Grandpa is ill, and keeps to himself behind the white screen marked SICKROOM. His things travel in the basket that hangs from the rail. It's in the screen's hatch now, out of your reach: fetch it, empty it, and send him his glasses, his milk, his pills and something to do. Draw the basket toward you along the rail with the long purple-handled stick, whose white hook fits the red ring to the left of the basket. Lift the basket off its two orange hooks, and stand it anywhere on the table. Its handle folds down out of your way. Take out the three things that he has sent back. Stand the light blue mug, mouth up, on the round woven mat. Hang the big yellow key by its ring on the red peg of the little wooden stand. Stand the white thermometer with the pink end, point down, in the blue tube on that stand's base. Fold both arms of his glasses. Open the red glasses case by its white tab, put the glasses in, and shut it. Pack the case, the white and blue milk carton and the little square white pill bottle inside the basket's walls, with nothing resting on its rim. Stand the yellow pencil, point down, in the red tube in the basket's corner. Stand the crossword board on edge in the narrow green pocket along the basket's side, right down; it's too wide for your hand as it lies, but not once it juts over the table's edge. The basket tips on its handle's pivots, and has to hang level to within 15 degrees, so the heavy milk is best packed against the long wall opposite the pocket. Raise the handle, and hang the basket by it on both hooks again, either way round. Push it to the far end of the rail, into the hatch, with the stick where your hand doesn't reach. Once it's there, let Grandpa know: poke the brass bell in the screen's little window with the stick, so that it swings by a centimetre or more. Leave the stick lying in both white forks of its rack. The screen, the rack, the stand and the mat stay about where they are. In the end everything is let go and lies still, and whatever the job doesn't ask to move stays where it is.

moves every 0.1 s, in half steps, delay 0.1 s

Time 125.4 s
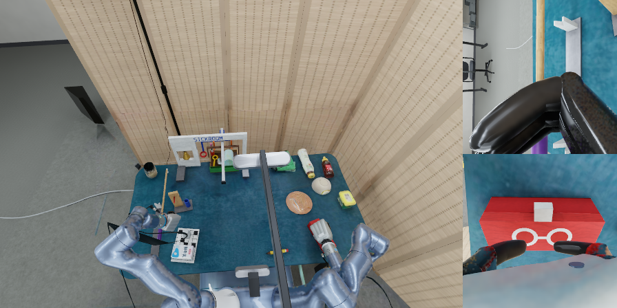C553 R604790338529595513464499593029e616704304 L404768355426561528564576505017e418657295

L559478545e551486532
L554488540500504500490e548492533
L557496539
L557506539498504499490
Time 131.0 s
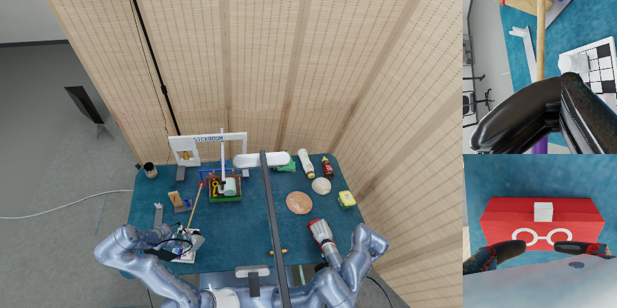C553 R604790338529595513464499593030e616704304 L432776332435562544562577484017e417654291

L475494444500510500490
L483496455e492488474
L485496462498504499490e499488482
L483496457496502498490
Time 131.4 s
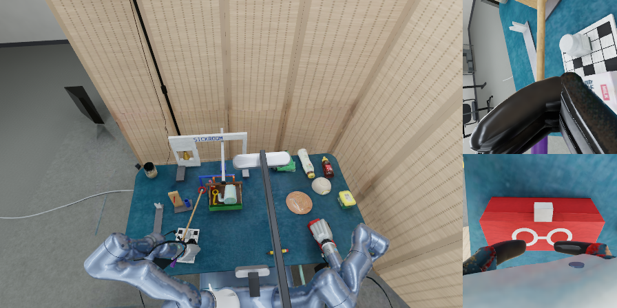C553 R604790338529595513464499593030e616704304 L428775322438562549561577479017e414653285

L484498464
L487498470498504499490
L487498472
L488498473500504500490
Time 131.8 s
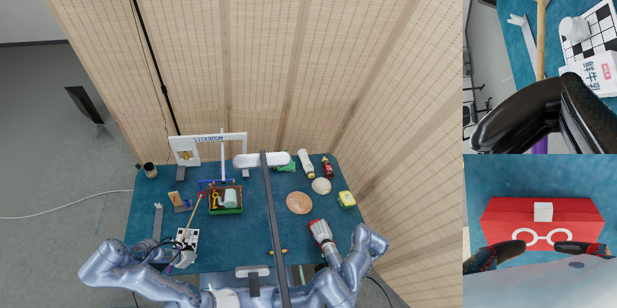C553 R604790338529595513464499593030e616704304 L424775315440563550560576476017e413651281

L492498483
L494498489
L494498489500502500490e506494501
L492496488e506494501
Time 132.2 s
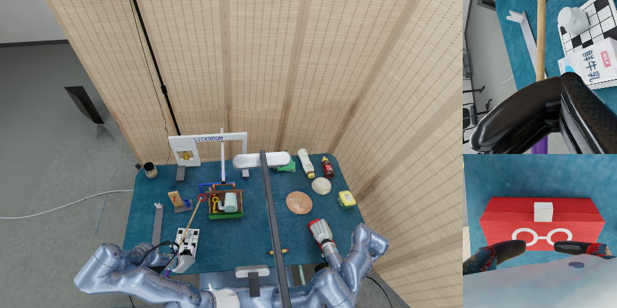C553 R604790338529595513464499593030e616704304 L423775312441562552559577475017e412651278

L493496486498500499490
L493498486
L492500488
L497500492
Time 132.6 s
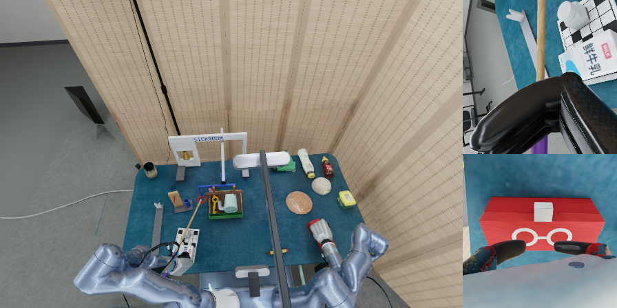C553 R604790338529595513464499593030e616704304 L422775310442563552559576474017e413650278

L498498499
hold
hold
hold
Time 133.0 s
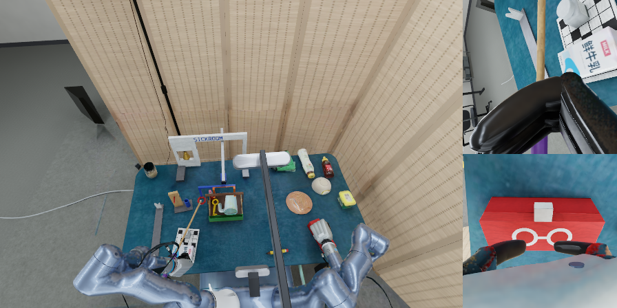C553 R604790338529595513464499593030e616704304 L422775309442563551559576474017e413650277

hold
hold
hold
hold
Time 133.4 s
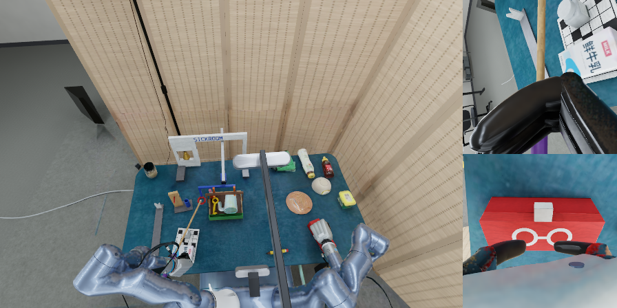C553 R604790338529595513464499593030e616704304 L422775309442563552559576474017e413650277

hold
hold
hold
hold
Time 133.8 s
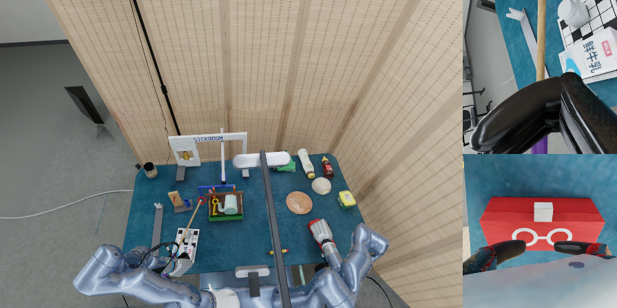C553 R604790338529595513464499593030e616704304 L422774309442563552559576474017e413650277

hold
hold
hold
hold
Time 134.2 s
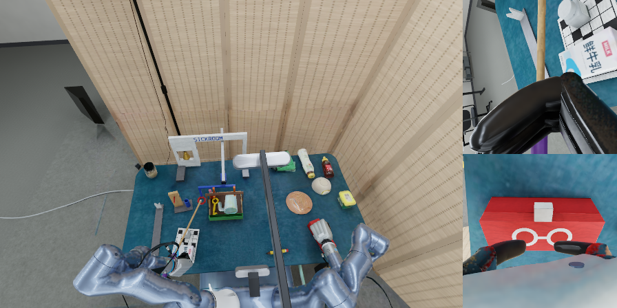C553 R604790338529595513464499593030e616704304 L422774309442563552559576474017e413650277

hold
hold
hold
hold
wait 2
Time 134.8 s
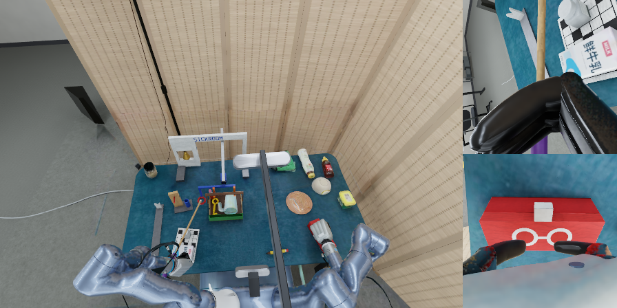C553 R604790338529595513464499593030e616704304 L422774309442563552559576474017e413650277

hold
hold
hold
hold
hold
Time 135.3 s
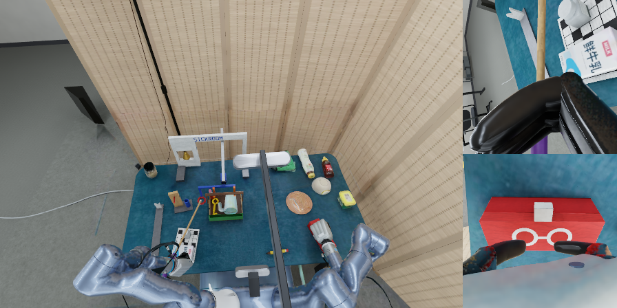C553 R604790338529595513464499593030e616704304 L422774309442563552559576474017e413650277

hold
hold
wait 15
R474508508501508512500 L505498509
R446516517502516521500 L507496519
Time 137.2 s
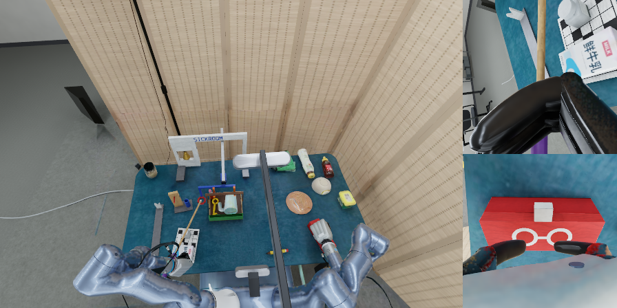C553 R603791339527595512466498594030e615706304 L422774310441563551559576474017e413649278

R444516516500516520500 L509496519
R443514518499516522500 L507480510
R438518520500518524500 L504464502
R442516515502514521500 L501466503
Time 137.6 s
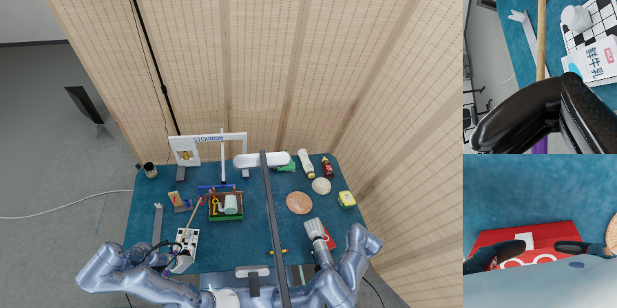C553 R591794342513599510479493598030e612711306 L423770312441563550560576475017e416647277

R441516517502514521500 L497468507
R439516522500518524500 L491466509502498501490
R447514520500516520500 L490470511
R455510517499514517500 L472494522507492503490e505498509
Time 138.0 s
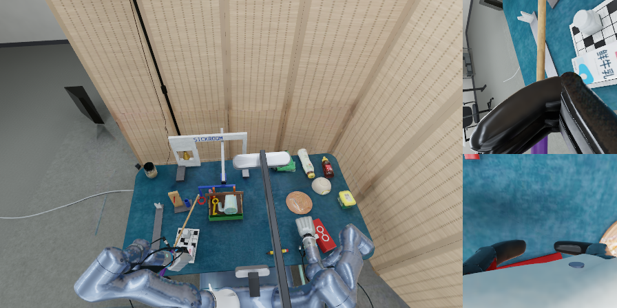C553 R581797345501600509490491599030e608717307 L421765313440563550560576476017e419643274

R455506517498514519500 L451512535512486508490e489514524
R451504519499514522500 L439520536512476508490
R470504513500510513500 L467514520507486503490
R472500513499510513500 L464510521508488506490
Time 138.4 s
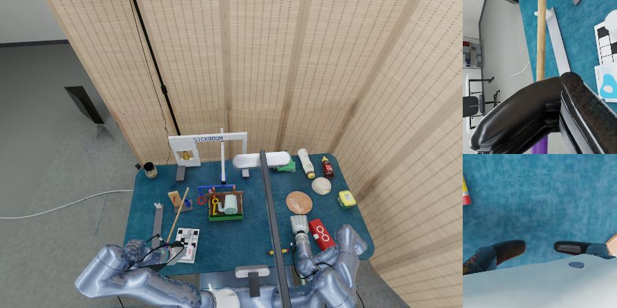C553 R571798349488599509501491600030e605721308 L412766319432556548558581489017e417646276

R464498516496514518500 L454510534514486509490
R455494521496514522500 L439510536513480510490
R459492518494514522500 L446526530507482503490
R460490519495514520500 L451540530503486497490
